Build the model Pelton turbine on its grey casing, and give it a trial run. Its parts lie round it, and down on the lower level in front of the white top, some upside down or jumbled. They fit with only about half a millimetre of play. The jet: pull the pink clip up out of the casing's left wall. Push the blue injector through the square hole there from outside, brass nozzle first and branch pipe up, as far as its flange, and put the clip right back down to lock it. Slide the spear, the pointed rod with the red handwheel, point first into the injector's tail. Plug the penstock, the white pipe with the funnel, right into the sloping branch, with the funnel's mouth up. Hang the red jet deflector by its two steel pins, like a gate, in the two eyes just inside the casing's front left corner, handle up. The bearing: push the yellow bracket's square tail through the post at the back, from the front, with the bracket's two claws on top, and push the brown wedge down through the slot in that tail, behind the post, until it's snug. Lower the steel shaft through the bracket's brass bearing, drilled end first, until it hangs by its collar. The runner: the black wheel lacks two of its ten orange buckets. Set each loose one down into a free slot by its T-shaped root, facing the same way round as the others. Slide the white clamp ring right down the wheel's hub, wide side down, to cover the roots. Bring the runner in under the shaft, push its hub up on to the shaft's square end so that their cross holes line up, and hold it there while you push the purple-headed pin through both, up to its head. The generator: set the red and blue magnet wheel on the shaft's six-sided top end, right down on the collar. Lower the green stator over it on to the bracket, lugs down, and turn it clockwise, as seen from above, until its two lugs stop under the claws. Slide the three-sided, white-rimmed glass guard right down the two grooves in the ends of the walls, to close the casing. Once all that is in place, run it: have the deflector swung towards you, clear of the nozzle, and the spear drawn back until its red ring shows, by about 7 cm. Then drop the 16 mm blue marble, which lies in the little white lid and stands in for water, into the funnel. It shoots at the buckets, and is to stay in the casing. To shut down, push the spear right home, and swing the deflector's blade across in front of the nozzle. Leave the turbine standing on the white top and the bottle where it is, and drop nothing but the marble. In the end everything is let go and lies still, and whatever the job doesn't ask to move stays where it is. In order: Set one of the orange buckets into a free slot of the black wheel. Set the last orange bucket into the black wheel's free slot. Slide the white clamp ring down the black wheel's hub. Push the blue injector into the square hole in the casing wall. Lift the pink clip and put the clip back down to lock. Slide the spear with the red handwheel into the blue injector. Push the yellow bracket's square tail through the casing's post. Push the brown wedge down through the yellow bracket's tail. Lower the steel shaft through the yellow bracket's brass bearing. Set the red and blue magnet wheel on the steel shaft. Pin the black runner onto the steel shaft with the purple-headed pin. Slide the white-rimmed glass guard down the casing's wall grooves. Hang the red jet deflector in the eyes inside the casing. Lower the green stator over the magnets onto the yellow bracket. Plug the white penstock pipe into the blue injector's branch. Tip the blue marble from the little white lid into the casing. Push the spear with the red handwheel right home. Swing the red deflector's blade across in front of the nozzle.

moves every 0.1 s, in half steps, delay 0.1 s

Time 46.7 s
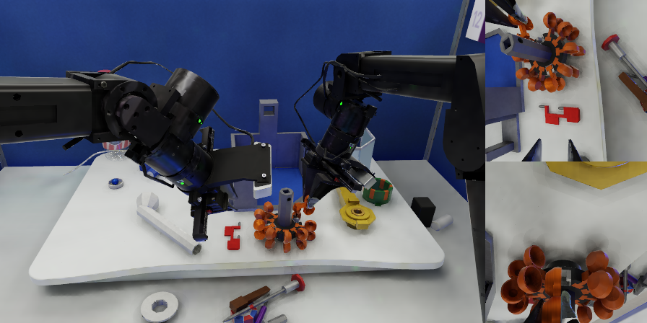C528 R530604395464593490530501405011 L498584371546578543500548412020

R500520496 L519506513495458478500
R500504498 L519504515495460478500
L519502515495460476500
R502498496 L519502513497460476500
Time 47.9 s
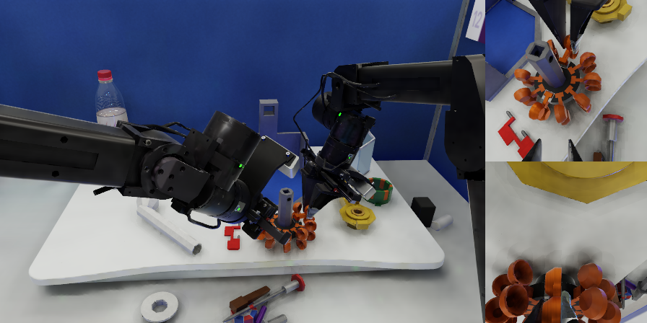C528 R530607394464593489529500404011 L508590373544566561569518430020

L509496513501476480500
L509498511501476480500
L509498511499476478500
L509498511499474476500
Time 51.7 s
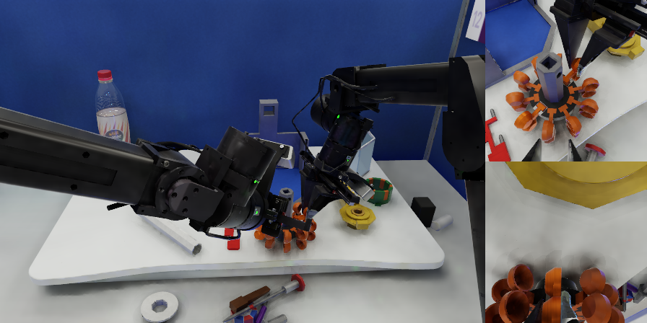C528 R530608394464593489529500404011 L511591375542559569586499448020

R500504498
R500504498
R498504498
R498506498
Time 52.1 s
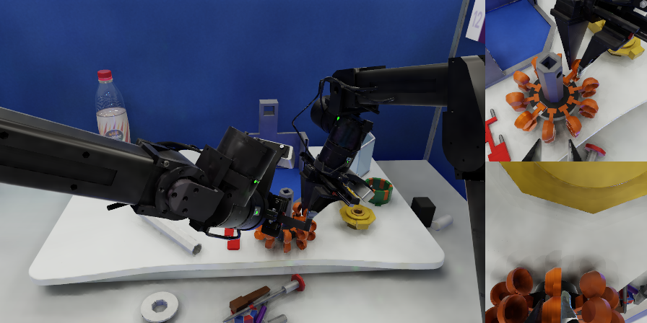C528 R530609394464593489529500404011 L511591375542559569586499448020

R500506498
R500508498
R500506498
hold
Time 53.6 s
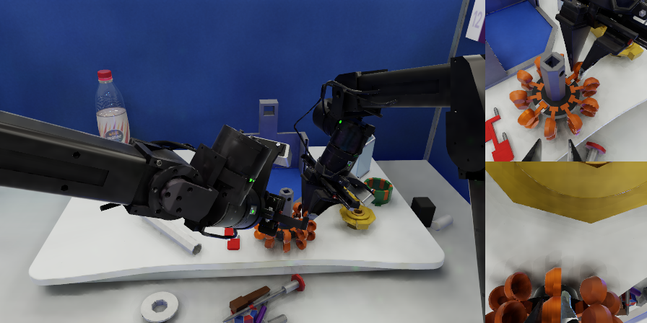C528 R530610394462592493523502403011 L507587373543557570586498449020

R500500492498526500490 L457496477
R501500488498528500490 L452498473498502506500
R501500488498526500490 L455494475
R501498488498532500490 L477504487
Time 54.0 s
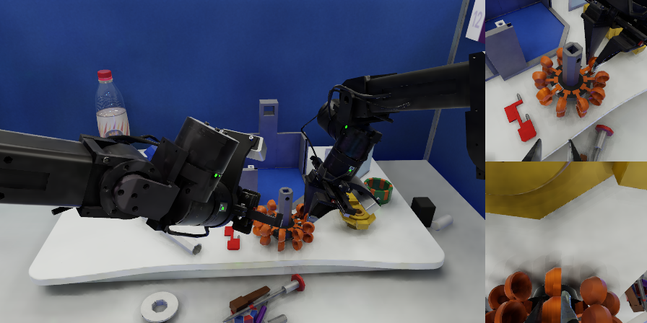C528 R530610392461592498509502400011 L500584370543556570586498449020

R501500484498538500490 L490512493496502504500
R499500482498542500490 L496514496496502504500
R497498484496542500490 L496512496
R497500484496542502490 L496510496
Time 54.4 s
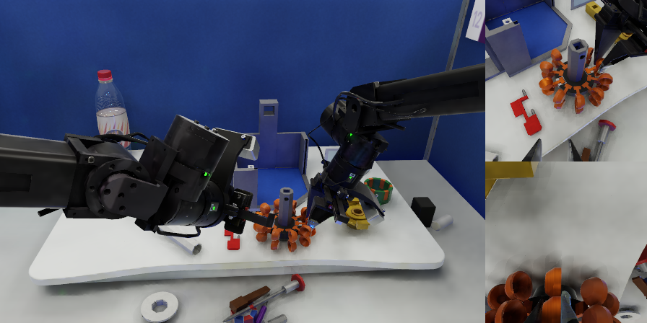C528 R530610389462592508484502401011 L498584369543557570586499449020

R495500484498544502490 L496510496
R493500486498544502490 L498508498
R493500486496544502490 L498506498
R493500486496542504490
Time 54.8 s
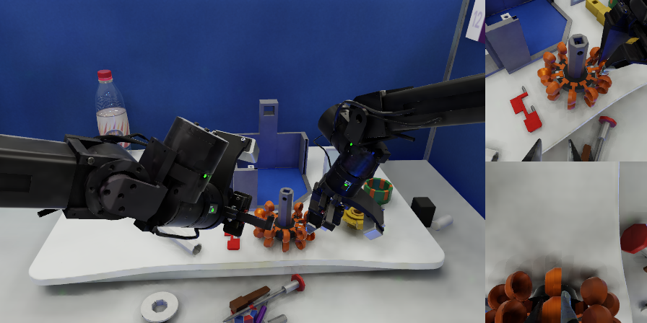C528 R530610387465592516462502408011 L498585369543558569586499448020

R491500485498542504490
R493500490498528502490
R493500490498528502490
R491500487498534504490
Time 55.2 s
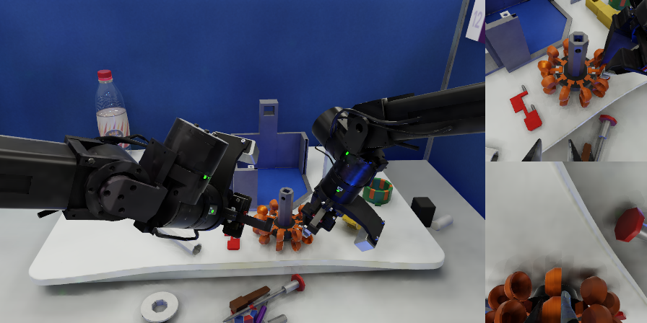C528 R529610385469592524443502418011 L498585368543558569585499448020

R493500490498526504490
R496500494496514504490
R498500496496506502490
R498500496
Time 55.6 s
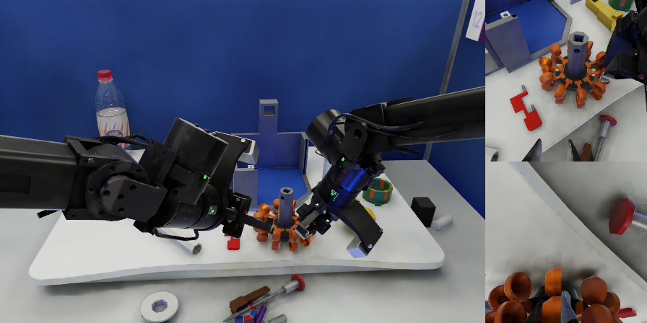C528 R528610384472592527433501426011 L498585368543558569585499448020

hold
hold
hold
hold
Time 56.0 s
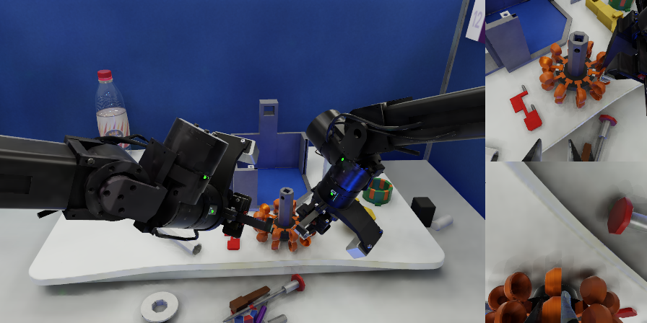C528 R528610384472592527432501427011 L498585368543558569585499448020

hold
R500500500500500500516 L483516489496494502540
R500500502502500500516 L463532480492490502540
R506480496502498500513 L450544473490484503540
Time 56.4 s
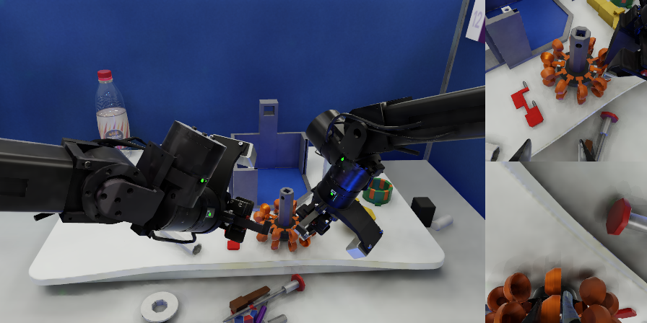C528 R528610384473593526432501427018 L496587367542559569586499449044

R510458493506496500500 L446546473490482501525
R510448493506496500500 L453540475492482502512
R506456498514490499500 L453540475492482502500
R500466500518484497500 L450544473492482502500
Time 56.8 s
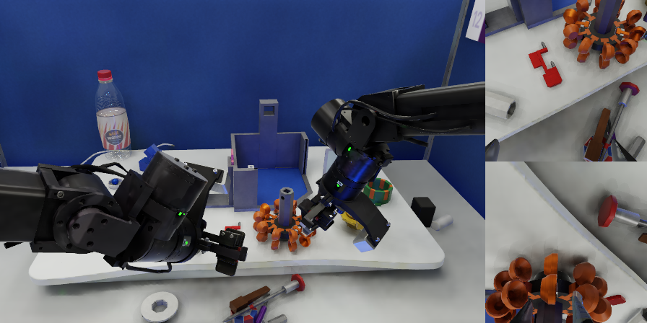C528 R529604381472592527434502425026 L486597361533565568591497458078

R498468502522480497500 L446546473492482504500
R496474506524478497500 L448546473494482504500
R494476508528478496500 L446546473494482504500
R493478510526480496500 L449542475494482504500
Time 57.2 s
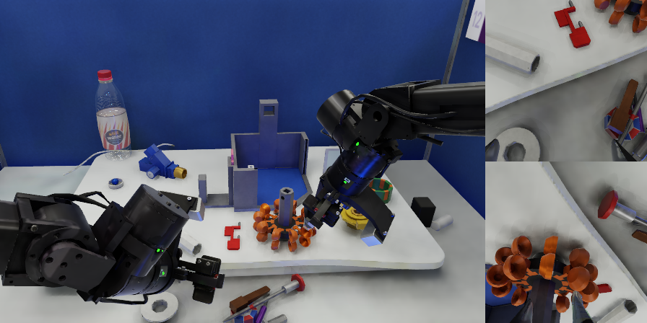C528 R528600380469589533445512417026 L476606355525569568595497468078

R491474512530478496500 L449540475496482504500
R489472513534474496500 L447542475496484504500
R485470513538472494500 L453544481498486504500
R485470513539472492500 L461540490498486504500
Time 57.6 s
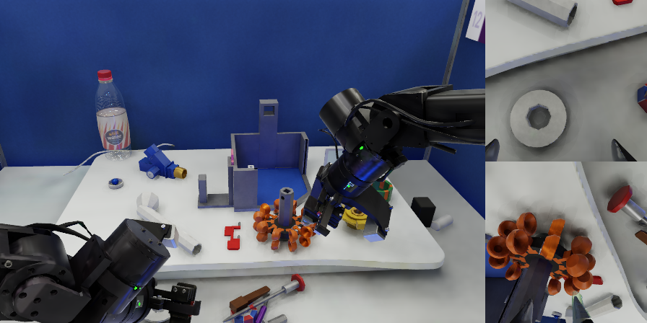C528 R527597380465585541457524413026 L468613350519572567597498475078

R485470513541474492500 L479532509500490502500
R487470513541474492500 L495524522502494500500
R485468515541474492500 L503512518
R485466515543476493500 L506502508
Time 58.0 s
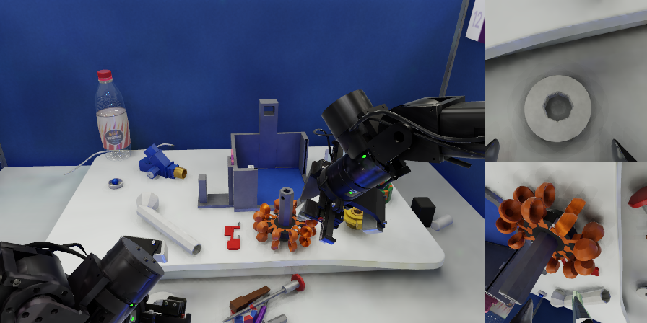C528 R524593380460576552476546414026 L464619352515572567598499480078

R485464513543476493500
R485462513545478493500
R485462513545480491500
R485462513545480491500
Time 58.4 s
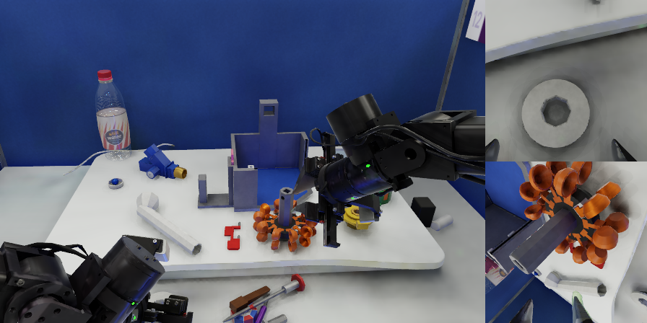C528 R521590379455567559490563423026 L464619352515572568598499480078

R485462515545480491500
R483460513545482491500
R483458511547484491500
R485458511547484493500
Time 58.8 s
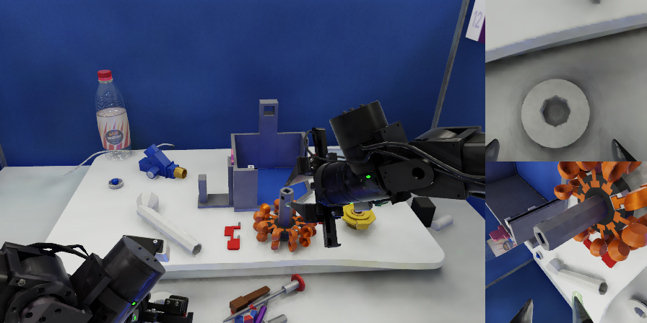C528 R518586379450555567505579438026 L464619352515572568598499480078

R485456513549486493500
R483454511549488491500
R485452511549490491500
R487452511549490491500
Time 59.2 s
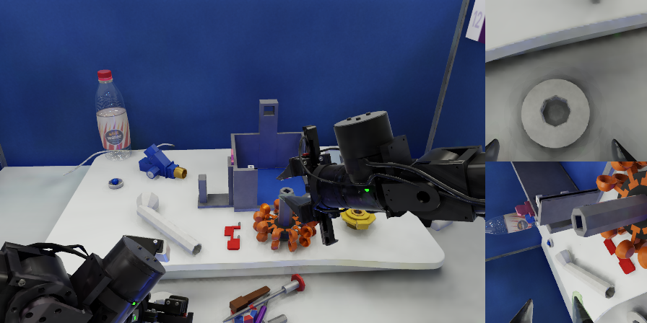C528 R515582379446542573516590461026 L464619352515572568598499480078

R485452509549492491500
R486452507551494493500
R486450507551496493500
R486450507551498491500
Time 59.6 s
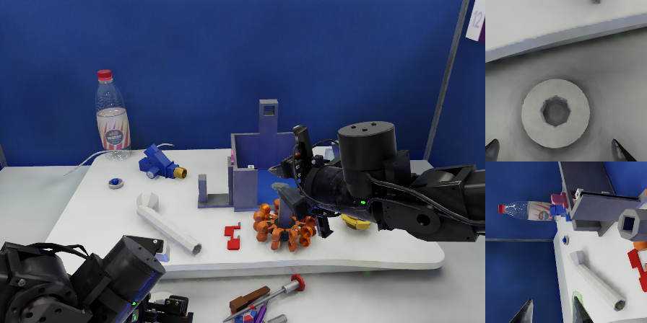C528 R511578379442526577525596487026 L464619352515572568598499480078

R486450507551500491500
R488450505549500493500
R490450505546502495500
R492452504542504497500
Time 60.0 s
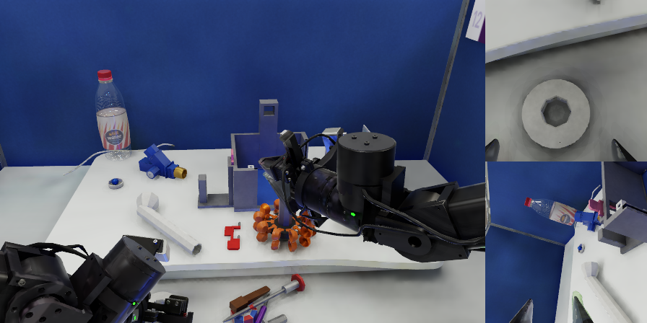C528 R508573380441510580532594513026 L464619352515572568598499480078

R496458504536506496500
R502466504524506499500
R502468504522506501500
R498470502522506499500
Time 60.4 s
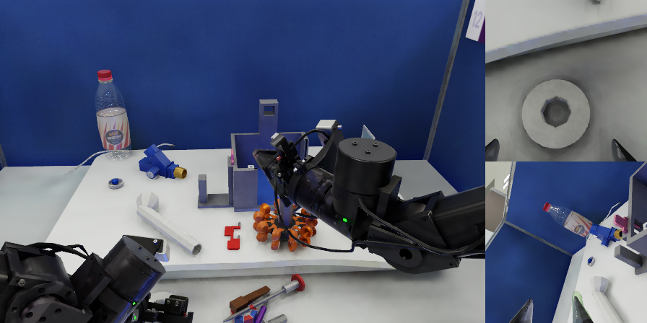C528 R506569380441498581536589529026 L464619352515572568598499480078

R496468500526506500500
R498466502528506500500
R504470502520506501500
R506474502512504505500
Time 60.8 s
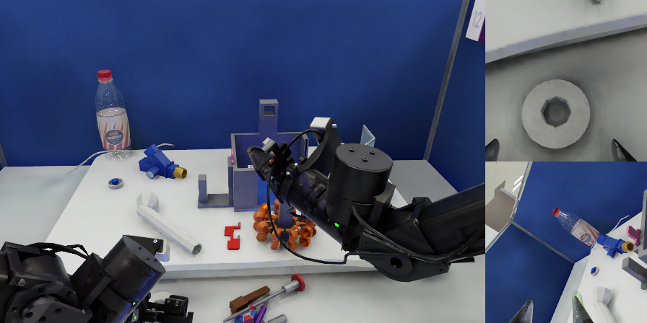C528 R504568380442491581539584537026 L464619352515572568598499480078

R506480500508504504500
R506482500506504504500
R508482502506504504500
R508484502506502504500
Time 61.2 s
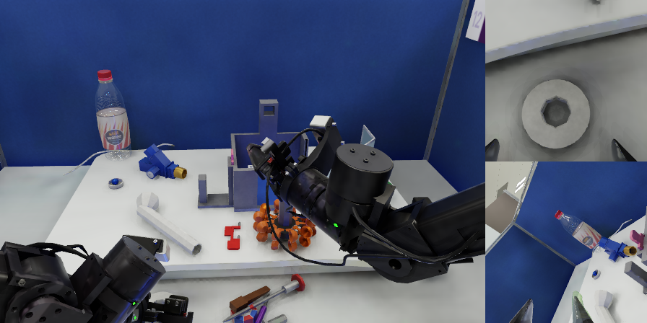C528 R504567379442490581540583539026 L464619352515572568598499480078

R506486500504502504500
R504490500
R502494500
hold
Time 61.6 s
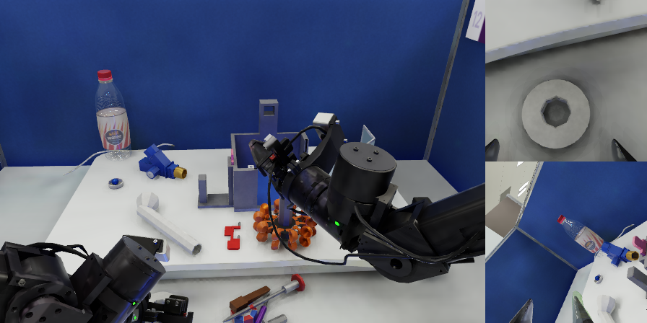C528 R505565380443488582539583540026 L464619352515572568598499480078

hold
L501512510
L505522520
L507518516
L507516512
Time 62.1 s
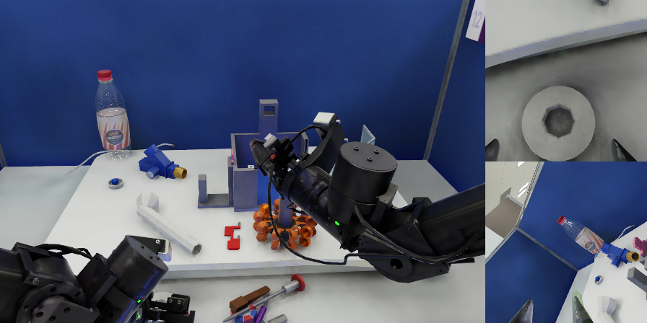C528 R505565380444487582539583540026 L464621355513572568598500481078

L505518512
L506518508
L508514506
L506514506
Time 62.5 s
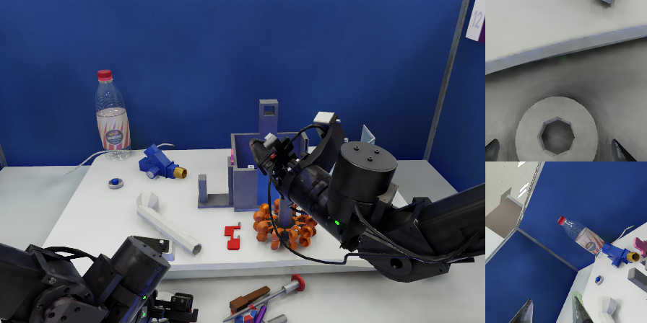C528 R505565380444487582539583540026 L465624357513572568598500481078

L504514508
L506514508
L506514506
L506510502
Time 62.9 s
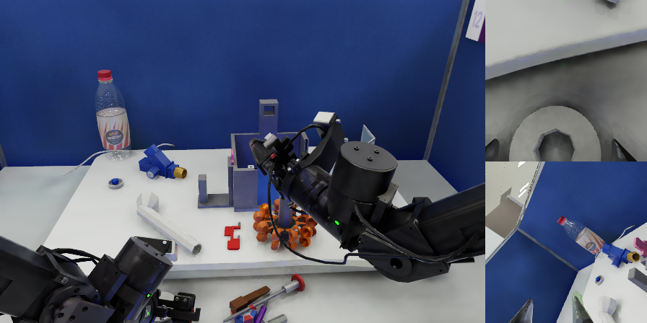C528 R505565380444487582539583540026 L465626360513572568598500481078

L504506500
L502504498
L502504496
L502504496
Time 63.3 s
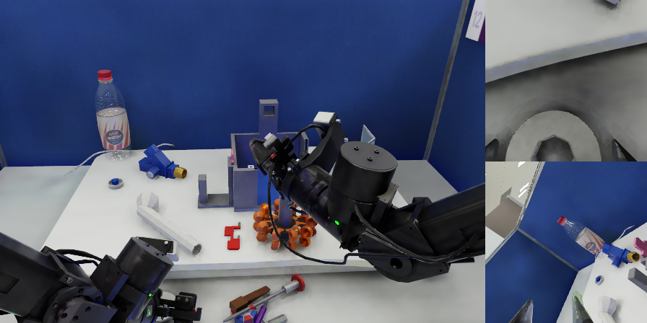C528 R505565380444487582539583540026 L466627360514572568598500481078

L502504496
L500504496
hold
hold
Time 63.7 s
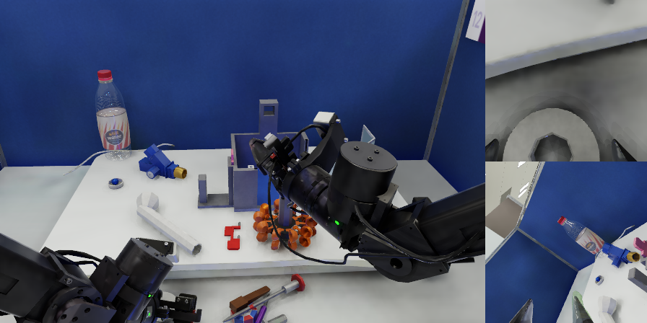C528 R505565380444487582539583540026 L466627360515572568598499480078

hold
hold
L500500500502500500460
L500500500502500500460
L500498502500500500460
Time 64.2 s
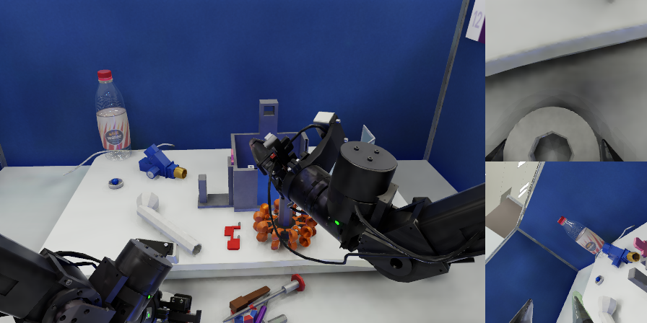C528 R505565380444487582539583540026 L466627360515572568598499480062

L500498502500500500460
L500500500500500500460
L500500500500500500460
hold
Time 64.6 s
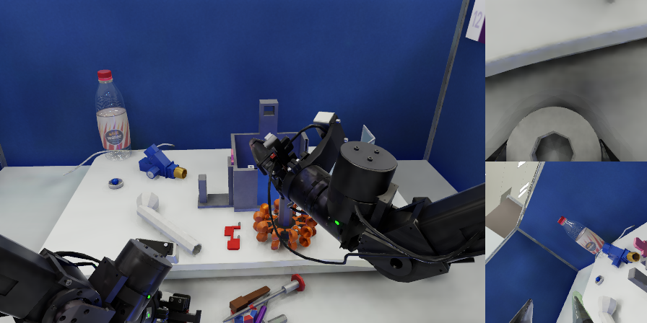C528 R505565380444487582539583540026 L466627360515572568598499480060

R500502500500500500529 L500472500
R500502500500500500529 L500444500
R500500500500500500517 L506432502495498490490
L510436501487496481490
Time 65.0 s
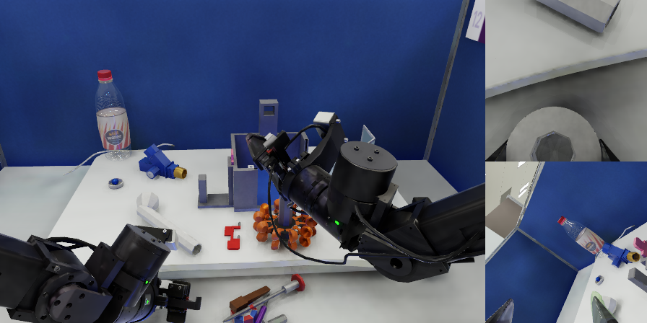C528 R505565380444487582539583540053 L467620361516571569598497480060

L510458499487496483490
L514464499485494479490
L520462501482494471490
L525454510482492463490
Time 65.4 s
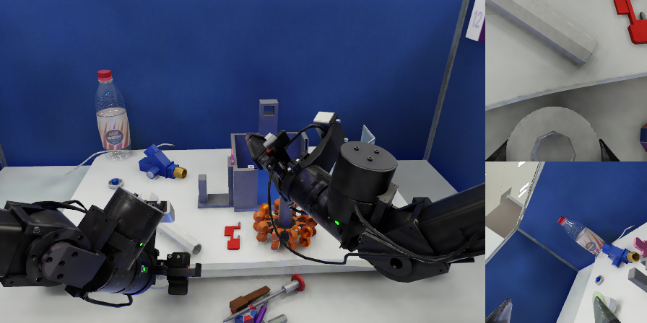C528 R505565380444487582539583540055 L469609362525573563597480484060

L527458510480492463490
L527460510480492463490
L529462512480492463490
L529464514480490463490
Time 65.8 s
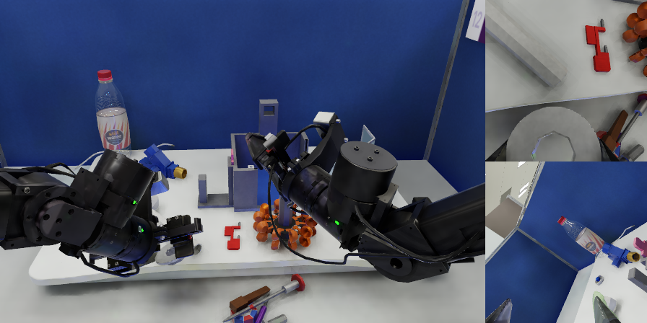C528 R505565380444487582539583540055 L473601364538572558591459492060

L529464516480490463490
L527462518478492463490
L529462518478494463490
L529462518478494463490
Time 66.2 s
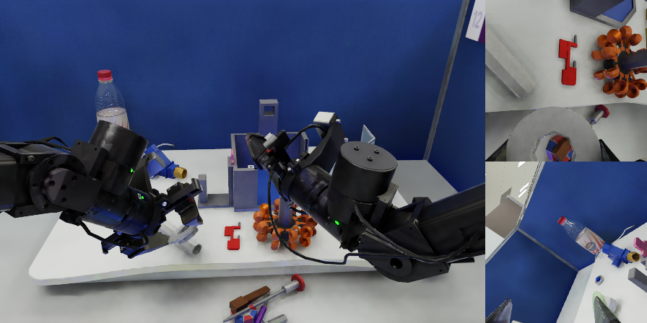C528 R505565380444487582539583540055 L478594369552568552578437505060

L529462518478494463490
L531460520478496463490
L531460522478496461490
L533458522478498461490
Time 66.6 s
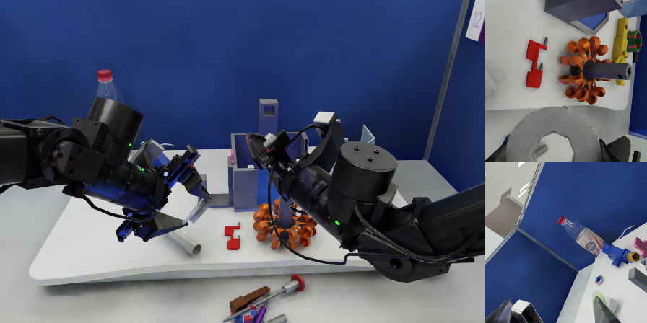C528 R505565380444487582539583540055 L483588373564562545561423518060

L533456524478500461490
L533454524478502461490
L533452522478504463490
L533450522476506463490
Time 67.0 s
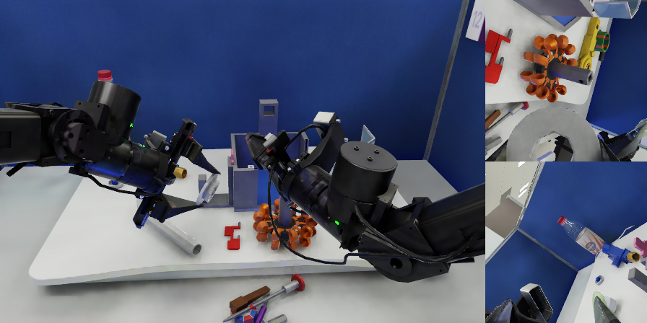C528 R505565380444487582539583540055 L487582378575553539545415529060

L533450522476508463490
L533452522476510465490
L531454522476510467490
L521466511483508475490
